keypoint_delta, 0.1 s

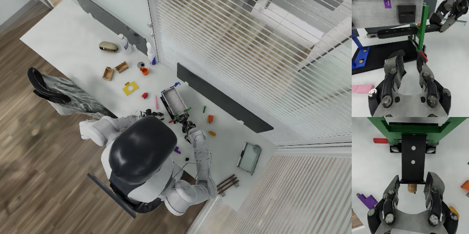R 88 1226 207, -23 85 47, 87 -3 49, 56. L -96 1242 278, 98 0 17, 17 -3 -98, 25. Camera 1312, 1 98 22, 100 -1 0

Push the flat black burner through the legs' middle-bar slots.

R497500505536498520465501480 L497500506499500504501500495
